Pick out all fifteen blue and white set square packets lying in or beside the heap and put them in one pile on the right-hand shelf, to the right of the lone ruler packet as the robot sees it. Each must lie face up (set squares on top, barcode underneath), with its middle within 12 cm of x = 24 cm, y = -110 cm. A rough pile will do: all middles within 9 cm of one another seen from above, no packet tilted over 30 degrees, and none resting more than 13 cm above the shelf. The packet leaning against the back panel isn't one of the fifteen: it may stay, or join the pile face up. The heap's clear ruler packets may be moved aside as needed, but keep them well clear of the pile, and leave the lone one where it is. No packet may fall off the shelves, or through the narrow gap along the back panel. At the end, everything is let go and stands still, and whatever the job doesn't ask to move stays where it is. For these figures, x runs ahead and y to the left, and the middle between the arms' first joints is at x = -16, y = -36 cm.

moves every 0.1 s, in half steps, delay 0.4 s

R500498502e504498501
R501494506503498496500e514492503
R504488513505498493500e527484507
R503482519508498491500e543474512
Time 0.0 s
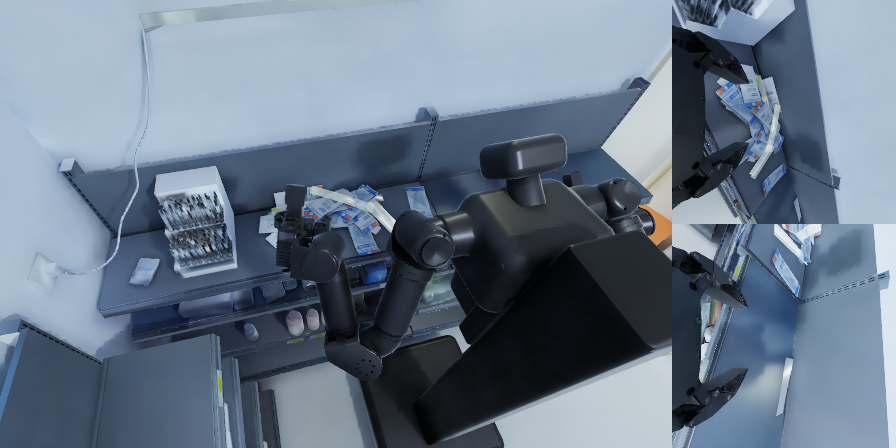C553 R670737455461561569588502548103e693691327 L481700411509558581599502487104e520711317

R500476524510496490500e556466518
R493472529510494490500e566460526
R486468532510492490500e573454536
R479462535512492490500e577448545
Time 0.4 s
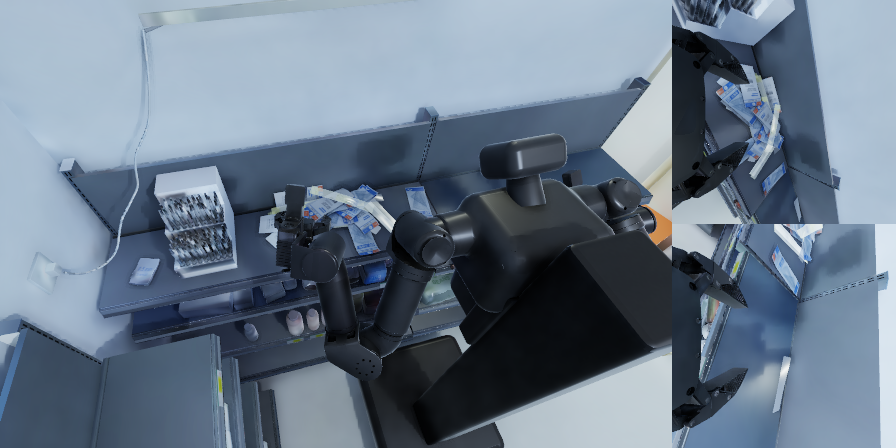C553 R671734459463560571587496548103e699687330 L481700411509558581599502487104e520711317

R471460537514494492500e578440553
R459462535513494496500e578438565
R450466531510494500500e575438579
R442472526506496501500e569438592
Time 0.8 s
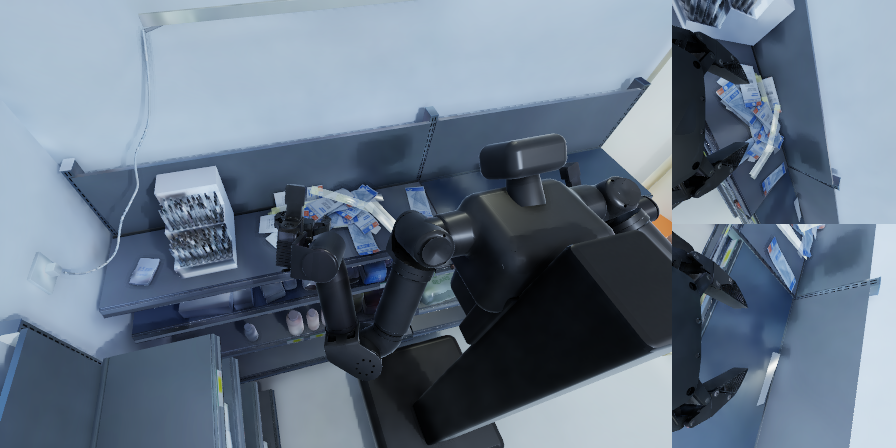C553 R668727467465555575585486550103e713678337 L481700411509558581599502487104e520711317

R439478523503498505500e561442603
R432482516501500506500e551448611
R431494510495502507500e540456617
R429504501490504508500e528466623
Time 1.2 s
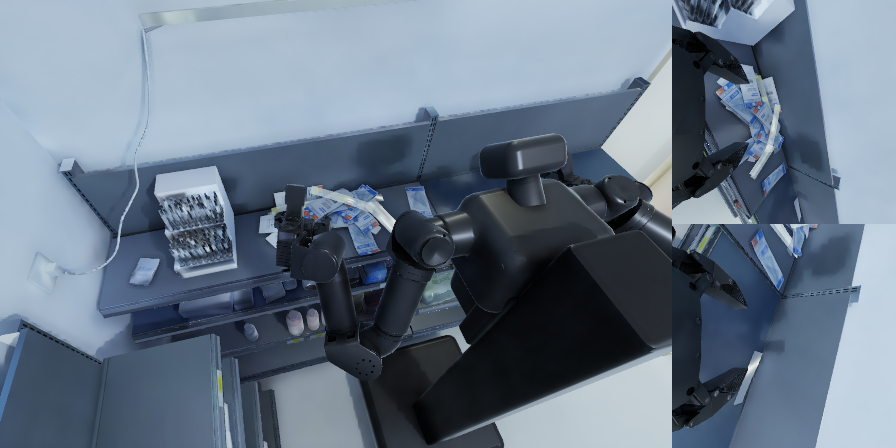C553 R660720473464550579585483550103e725668351 L481700411509558581599502487104e520711317

R432512496488506510500e516476623
R436524484484508509500e506484621
R441532477480510507500e495494619
R447540470477510504500e485504613
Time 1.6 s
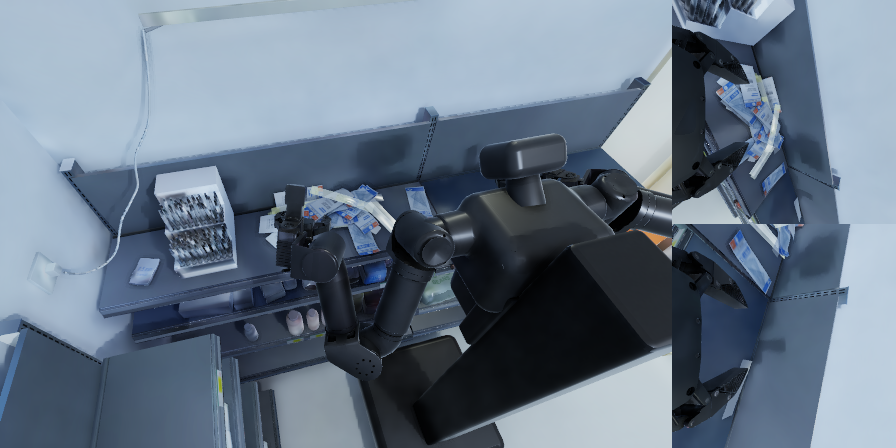C553 R648717477465549580588489546103e734659373 L481700411509558581599502487104e520711317

R452542463475510502500e479512604
R457544458476510500500e475518593
R462542452478508498500e471522582
R470540452478508496500e471524568
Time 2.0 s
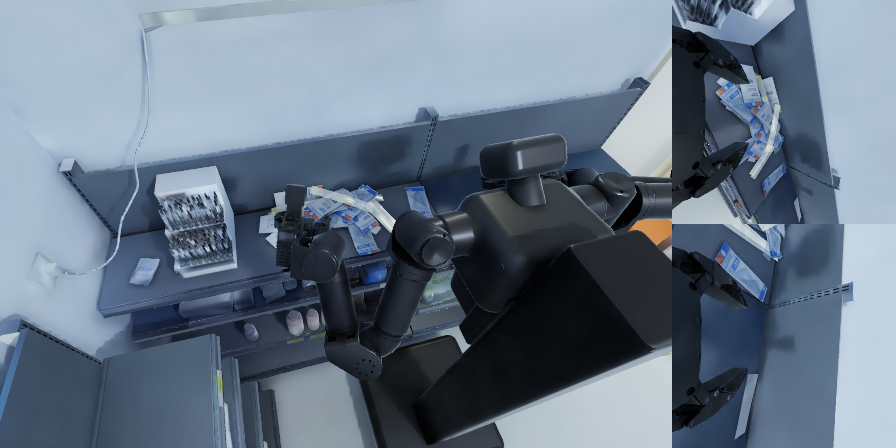C553 R637723474469558576592499538103e734657396 L481700411509558581599502487104e520711317

R478534455480506496500e474520556
R481526462484504497500e476518542
R487518471488502498500e482514531
R489510482492500499500e489510518
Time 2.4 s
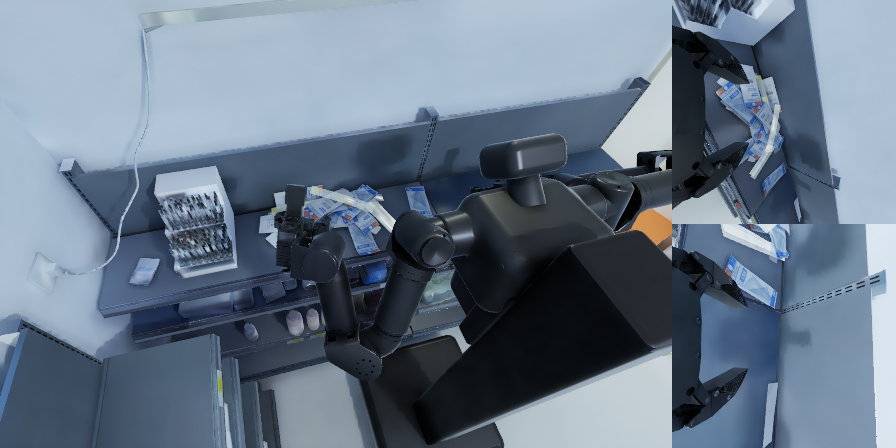C553 R631732466477570568595503530103e729661413 L481700411509558581599502487104e520711317

R496504491e494506509
R497500495
hold
hold
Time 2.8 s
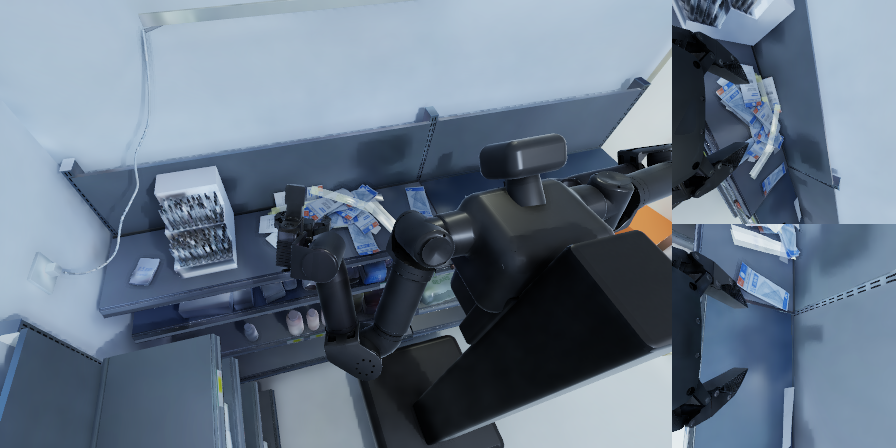C553 R629736460480576562596504527103e726663420 L481700411509558581599502487104e520711317

hold
R494504499e494504509
R481510503495500503500e483506525
R464518510491502504500e469508547
R446520519487502506500e451510568
R431524522485502505500e432508581
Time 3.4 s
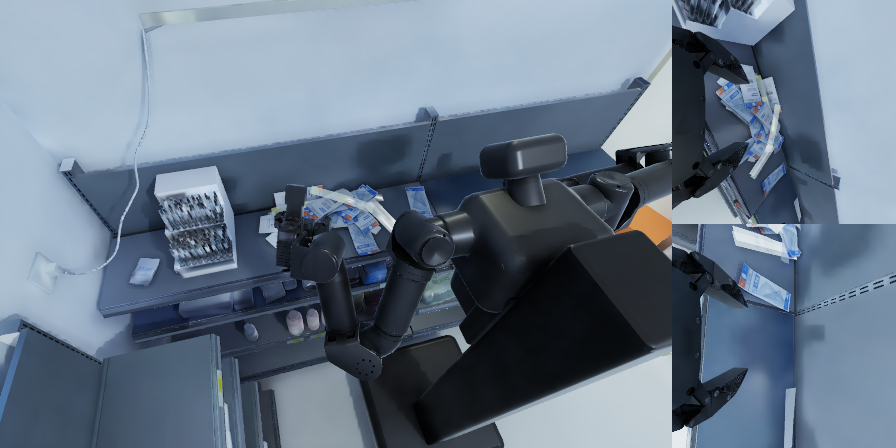C553 R628736459479576562596504528103e724664423 L481700411509558581599502487104e520711317

R420520528487504504500e414500590
R414520527486504499500e398492593
R413518531488506498500e384480589
R414510537493508495500e376468579
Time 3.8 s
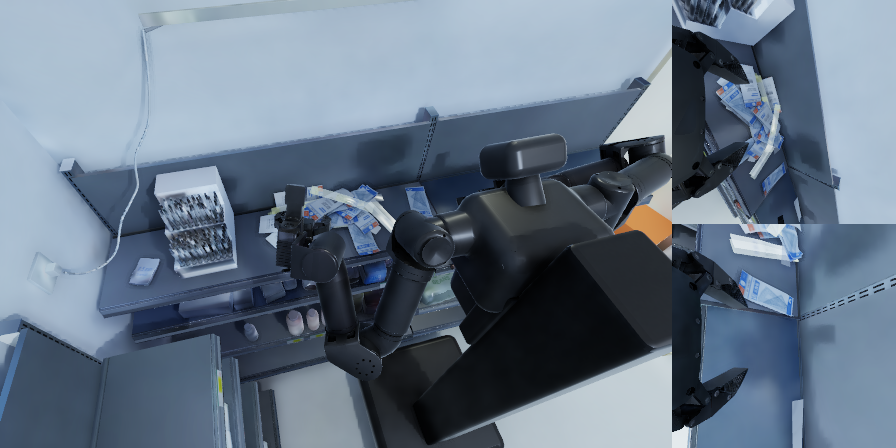C553 R618741461478581554596510525103e714665434 L481700411509558581599502487104e520711317

R419506534496508491500e368462565
R423498535500510490500e369456551
R433494533504512491500e375454536
R444490528506512491500e389456520
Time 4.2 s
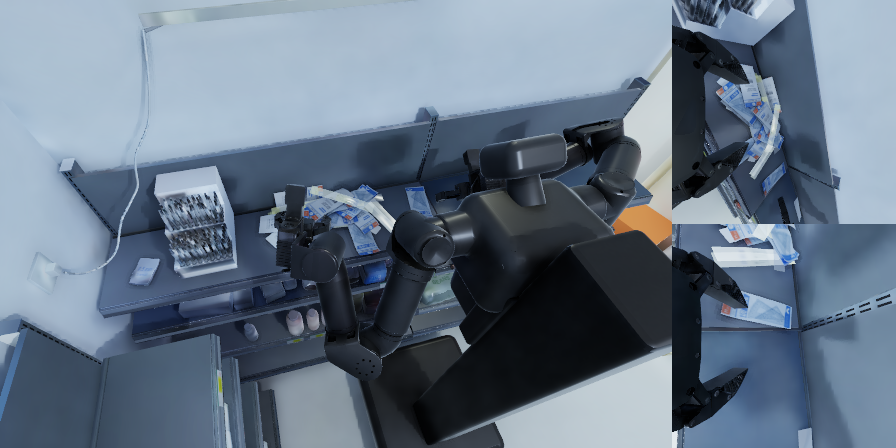C553 R602746466482587545598511518103e693662450 L481700411509558581599502487104e520711317

R457488525506510491500e409460510
R466488520505508493500e430470504
R479490514505506497500e457480500
R492494509e484492499
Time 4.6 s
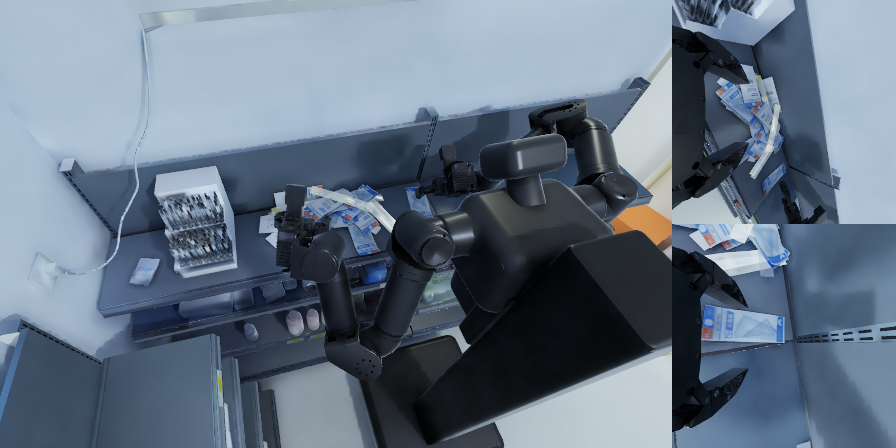C553 R588745471494589546600503508103e668654459 L481700411509558581599502487104e520711317

R499498506
hold
hold
hold
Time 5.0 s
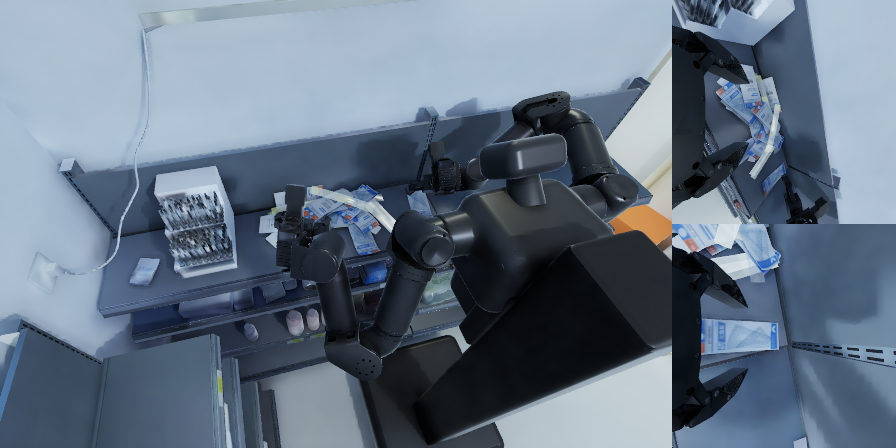C553 R584744473497588548600501505103e659650459 L481700411509558581599502487104e520711317

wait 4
R500504500500500500483
R500508500500500500483
R500512498500500500486
R498512498500500500493
R496512497
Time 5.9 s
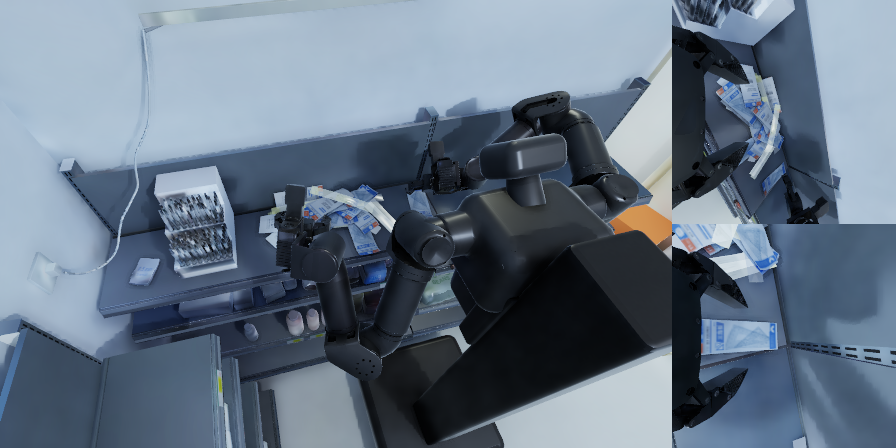C553 R584744473497588548600500505097e659650459 L481700411509558581599502487104e520711317

R496512499e490494500
R498512500498498500500e492494501
R500510502
R500508502
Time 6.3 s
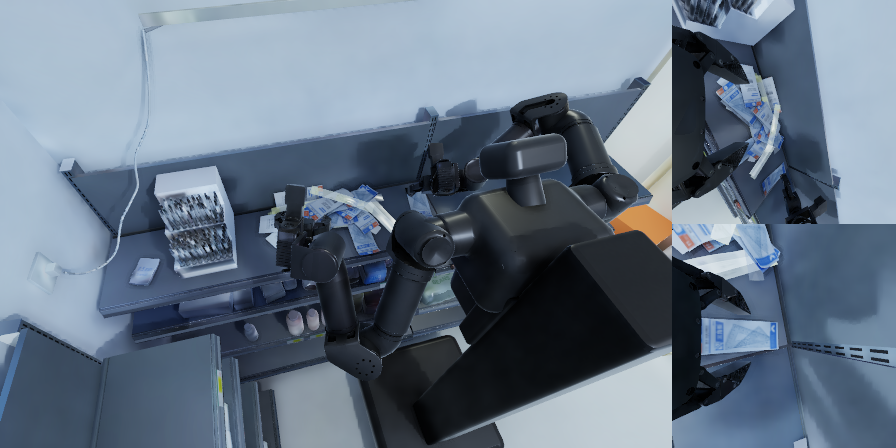C553 R584746473498587548600500505086e658651459 L481700411509558581599502487104e520711317

R498510500
R496512497
R498512498
R498512498
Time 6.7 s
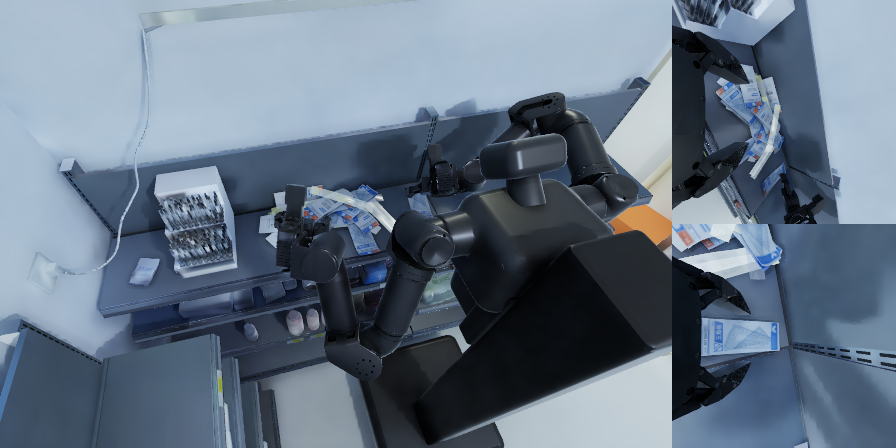C553 R584748473498588548600500506086e657651459 L481700411509558581599502487104e520711317

R498512500
R498512500
R498512500498500500500
R498512500
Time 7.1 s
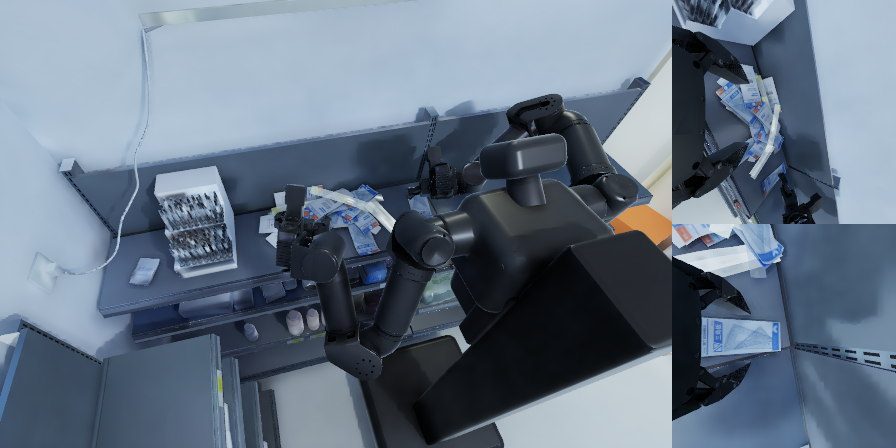C553 R584750473498588548600500506086e656652459 L481700411509558581599502487104e520711317

R496510497
R496510497
R498512498
R500512500
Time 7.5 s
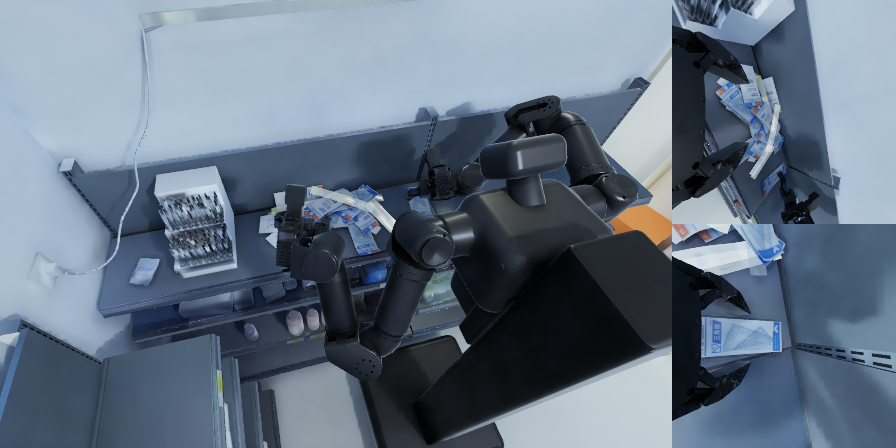C553 R584752473498588547600499506086e655653459 L481700411509558581599502487104e520711317

R498512498
R498512500
R498512498e506516499
R500512500e506518499
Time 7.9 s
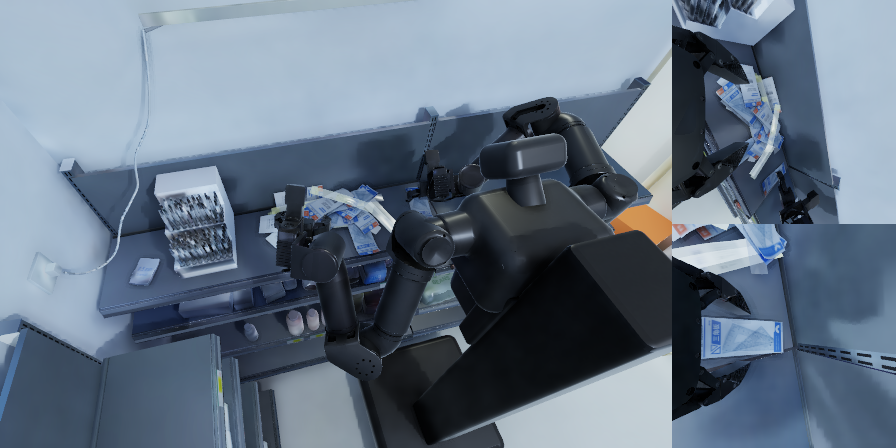C553 R583754473498588547600499506086e655655459 L481700411509558581599502487104e520711317

R500510498
R500508500
R498506500
R498508498
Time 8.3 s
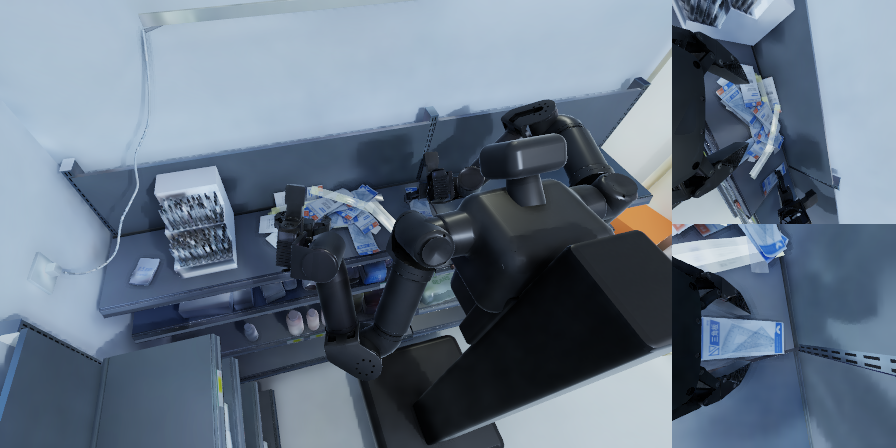C553 R583756473498588547600499506086e655657459 L481700411509558581599502487104e520711317

R498510498
R500510500
R500508500
R498508500
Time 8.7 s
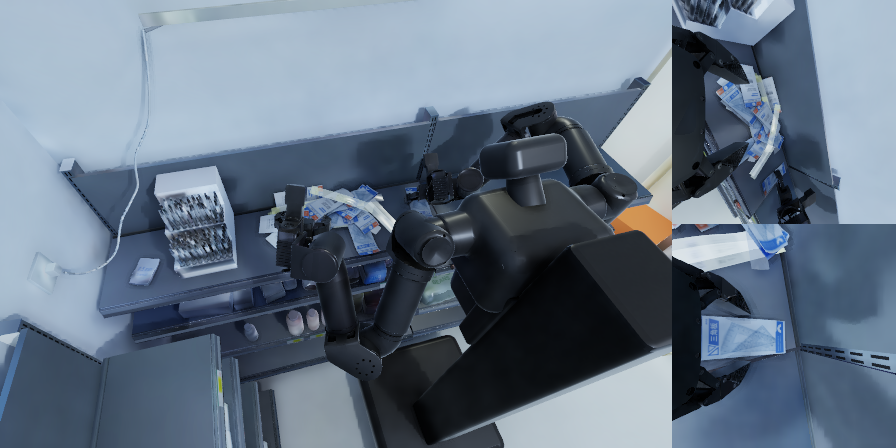C553 R583758473498588547600499506086e655658459 L481700411509558581599502487104e520711317

R498510498e506514499
R498510500e508516499
R502510498
R500500500
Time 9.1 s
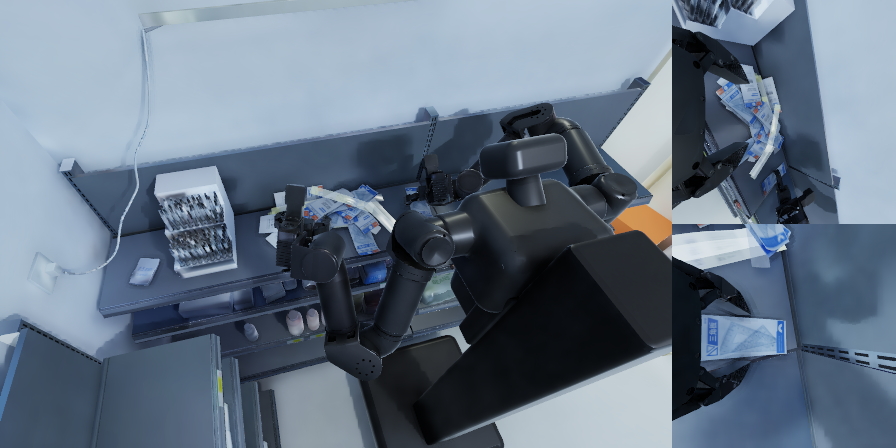C553 R583759473498588547600499506086e655660459 L481700411509558581599502487104e520711317

R500500500500500500500
hold
hold
R500500498
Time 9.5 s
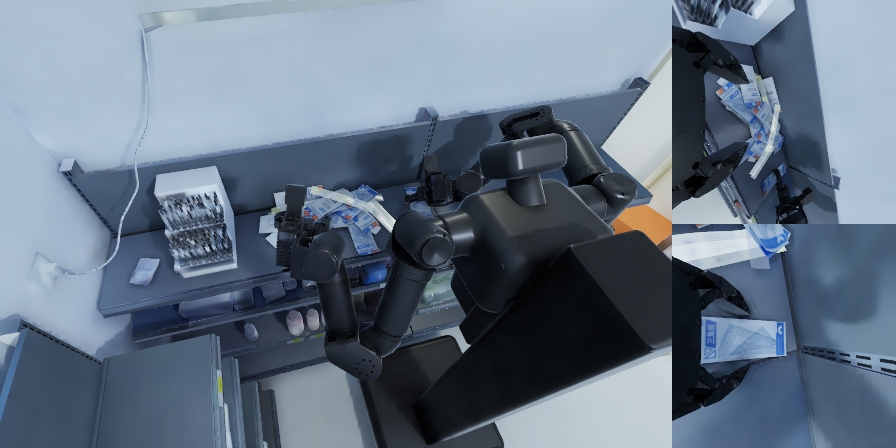C553 R582760473497588547600500506087e655661459 L481700411509558581599502487104e520711317

R500498500
R500496498500500500492
R500496498500500500492
R500496498500500500478
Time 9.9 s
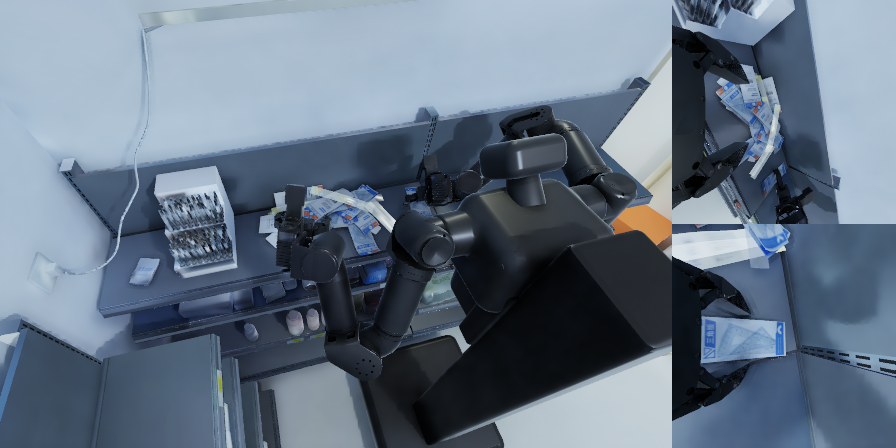C553 R583759474497588548600500506086e655661459 L481700411509558581599502487104e520711317

R502498498500500500481
R502500498500500500486
R503500496498500500488
R502490498498500500488
R502482498500500500488
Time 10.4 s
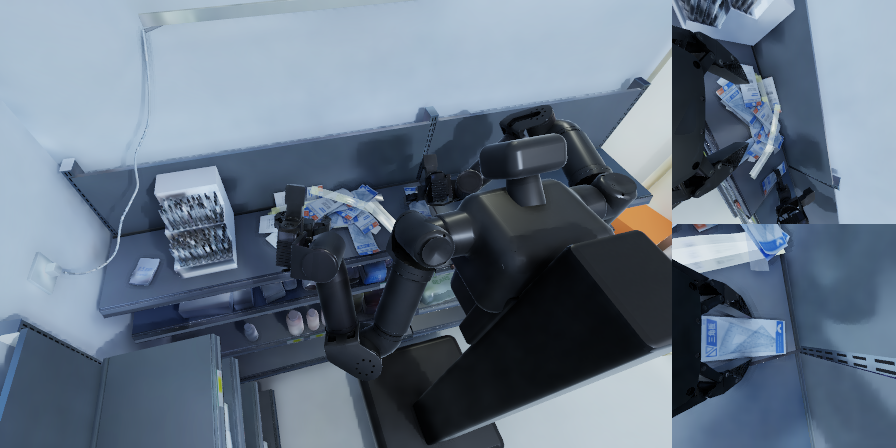C553 R582758473497588548600500506076e655660459 L481700411509558581599502487104e520711317

R500462500
R498448500
R497432495
R500424490
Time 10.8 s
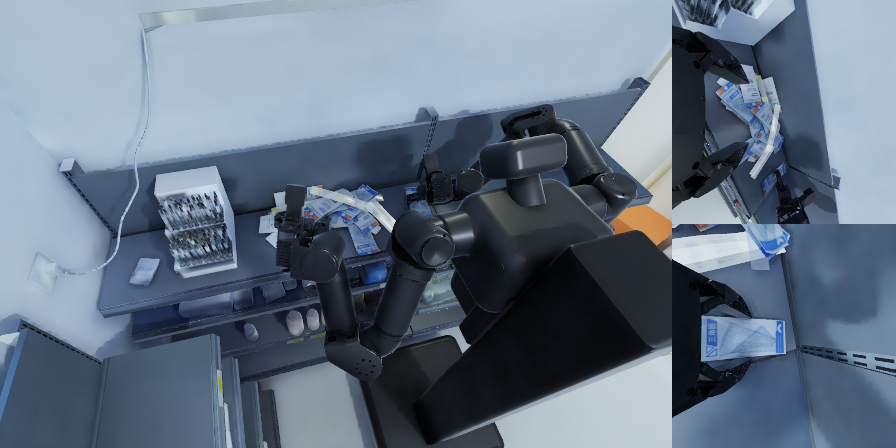C553 R583756473497588547600500506076e656658459 L481700411509558581599502487104e520711317

R500422488
R500422488e505436497
R497452493e498452498
R493476503
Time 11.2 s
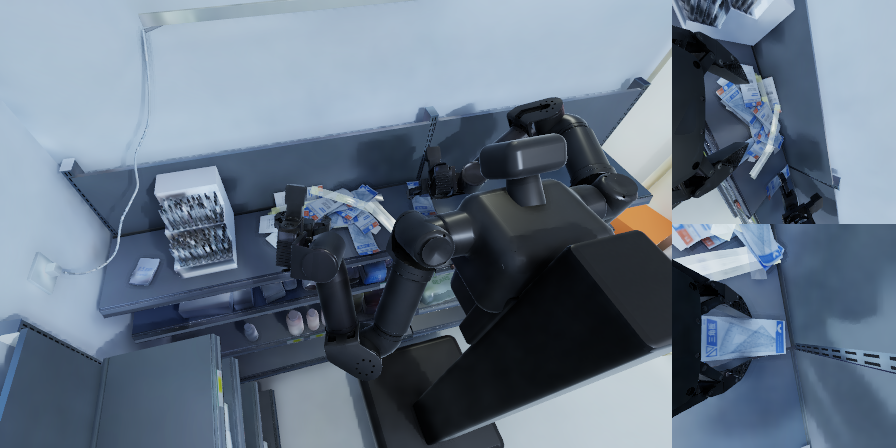C553 R583746472498588547600500506076e658653459 L481700411509558581599502487104e520711317

hold
hold
hold
Re504500501
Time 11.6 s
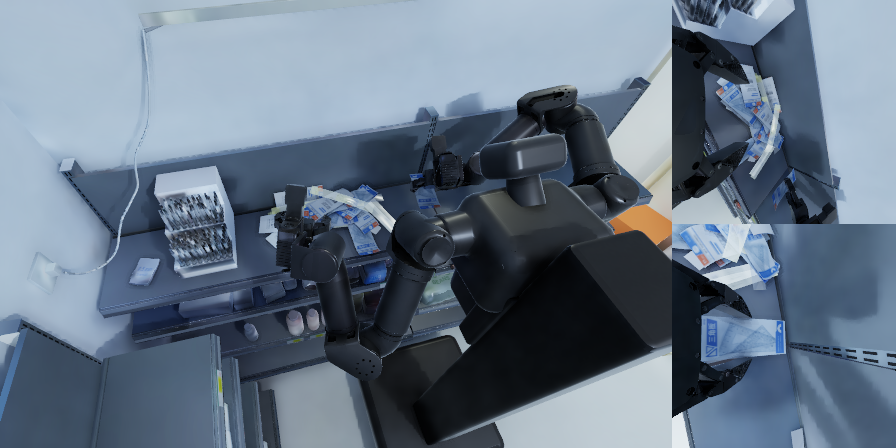C553 R584736470497588548600500506076e660645459 L481700411509558581599502487104e520711317

R500498502497498504490e516506501
R503498505495498507490e536512501
R506496509494496511490e555518498
R512494512493496515490e572524495
R521492518493496517490e587530489
R531492522495496517490e597534481
R540490526495498517490e605536470
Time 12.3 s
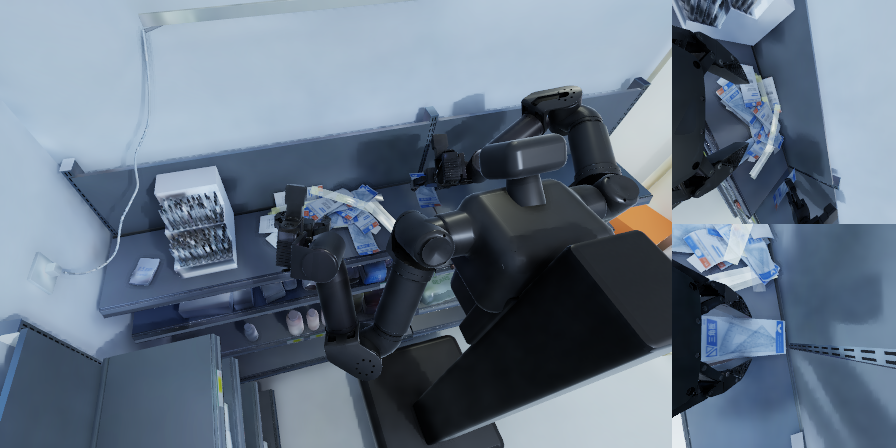C553 R584735471492589545600505508076e667647459 L481700411509558581599502487104e520711317

R554490526497498518490e611534457
R570488531501498516490e618532444
R586492528502498511490e616528430
R601494527505500507490e612522419
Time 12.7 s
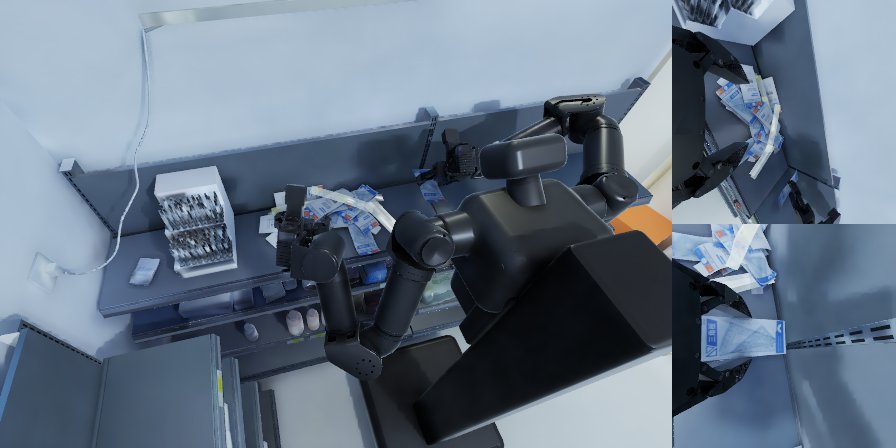C553 R589733475480589542598517512076e685653454 L481700411509558581599502487104e520711317

R612498522505500505490e607512406
R623502514506500499490e598504396
R633504506507502493490e585496391
R637508494506502489490e573488387
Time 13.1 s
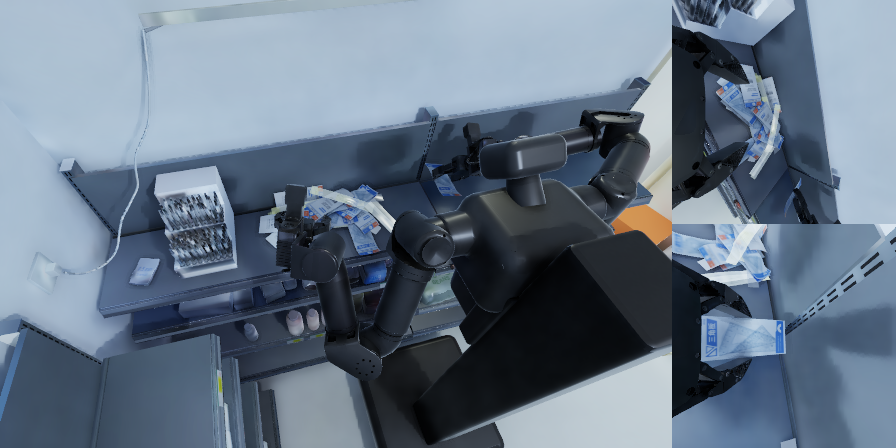C553 R608731482470585543595526515076e710658439 L481700411509558581599502487104e520711317

R639510487504502487490e561480389
R636510478503502482490e548474393
R629508473502502480490e534470401
R616508468499500482490e524468411
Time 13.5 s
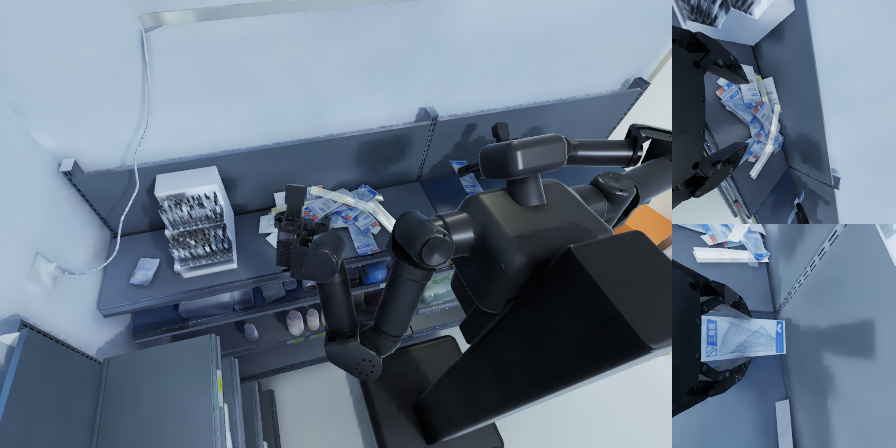C553 R630732483473584547596521517076e725657421 L481700411509558581599502487104e520711317

R601506468499500484490e516470424
R585506471499500486490e509474439
R561502477498500487490e504480456
R537502486499502492490e502488476
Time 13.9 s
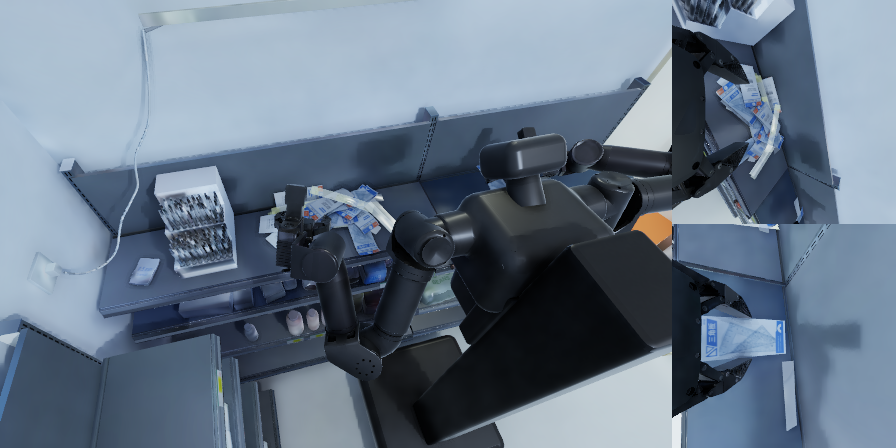C553 R656734477484586548598509518076e733652402 L481700411509558581599502487104e520711317

R515500495e500494490
R505500497
hold
hold
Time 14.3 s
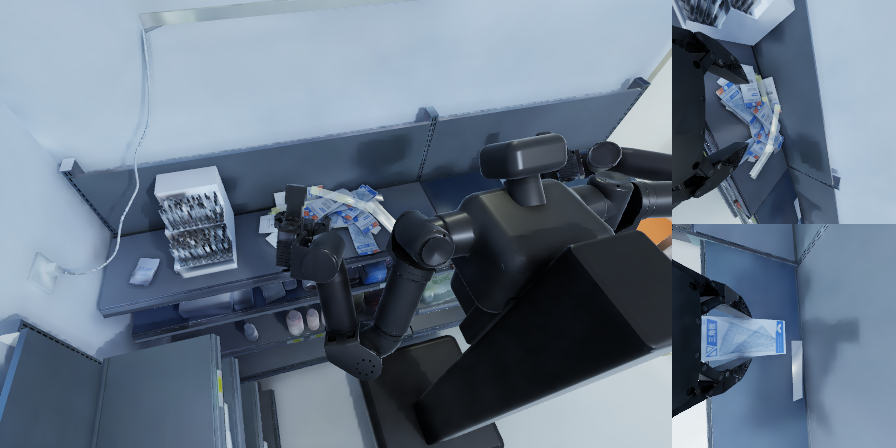C553 R668734473491588547598501517076e735648392 L481700411509558581599502487104e520711317

hold
hold
hold
hold
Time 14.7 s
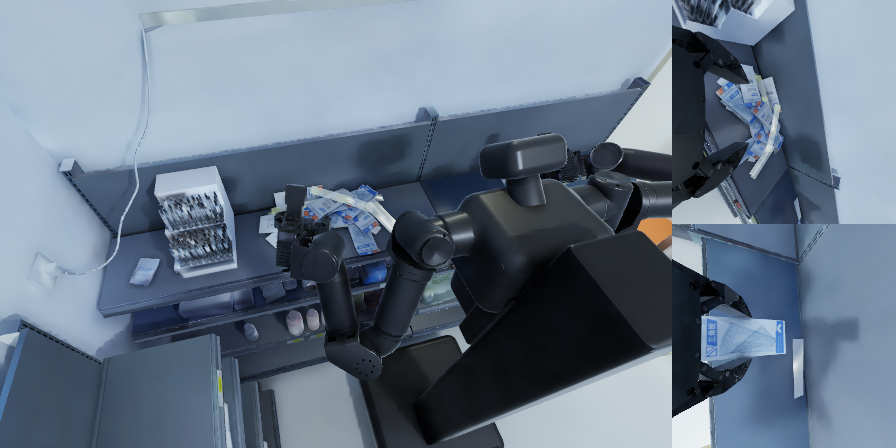C553 R669734472491588548599501517076e735648391 L481700411509558581599502487104e520711317

hold
R503500507e500500502
R511504520e499500504
R523508539504500503490e499500506
R535510555505500505490e499500506
R549514566507502505490e498500510
R563516577508500503490e497500514
R575520579508500503490e497500516
R589520581508500501490e497502518
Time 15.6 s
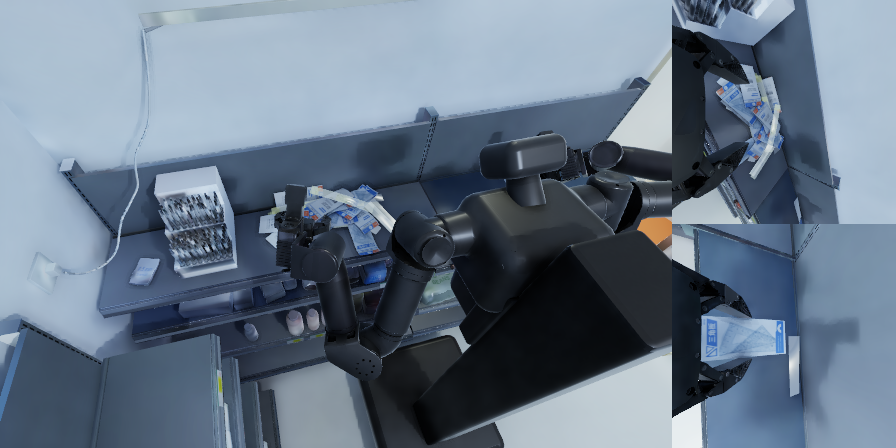C553 R673735479489586550598502517076e735648392 L481700411509558581599502487104e520711317

R600522575506498501490e497504518
R610522567504496501490e496504520
R620522554500498498490e496504520
R625524541499498496490e496504520
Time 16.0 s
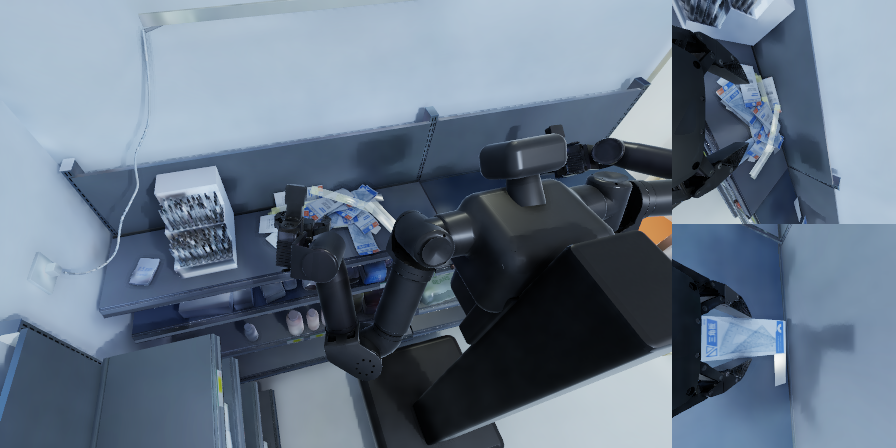C553 R686738495486582555598503519076e734648395 L481700411509558581599502487104e520711317

R623522528497496495490e497506518
R623522514495496495490e497506518
R619520503492496497490e497506516
R611518494491498496490e497506516
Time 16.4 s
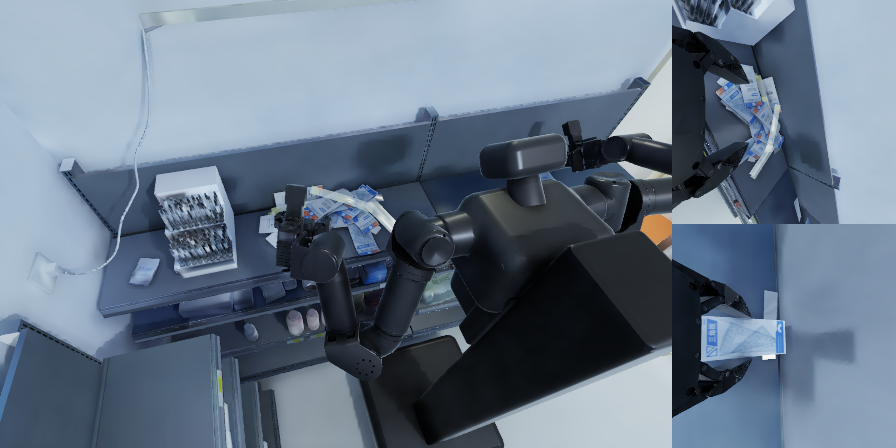C553 R709742507485581556597502523076e734649398 L481700411509558581599502487104e520711317

R598514485491500496490e497506514
R583512481491498496490e498506510
R569510480492500499490e499506508
R550508485494500499490e499504506
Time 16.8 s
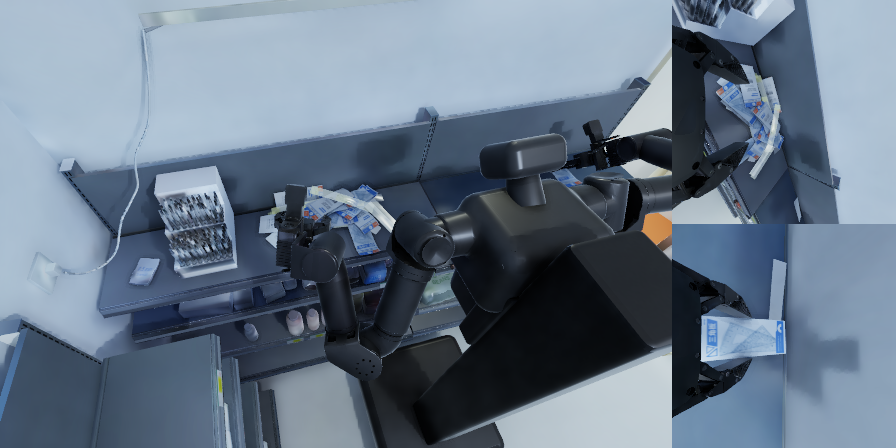C553 R732746508485584552596501527076e733650401 L481700411509558581599502487104e520711317

R531506487e499502504
R511502496e500502502
hold
hold
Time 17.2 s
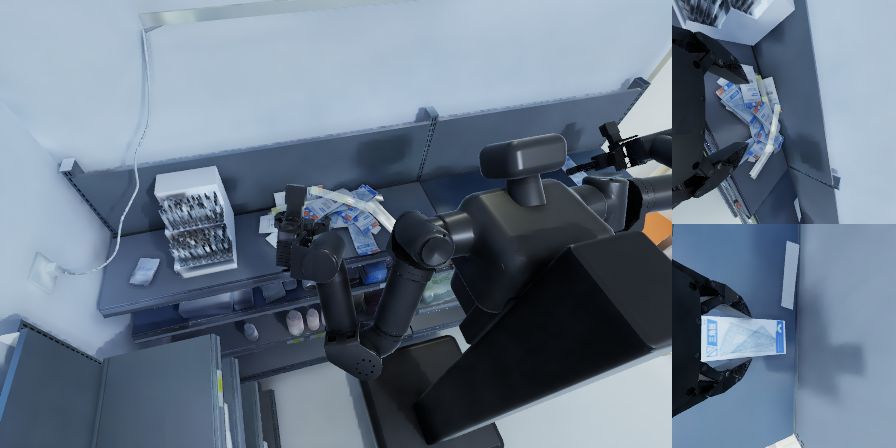C553 R746747504486587547596500528076e733651403 L481700411509558581599502487104e520711317

hold
hold
hold
hold
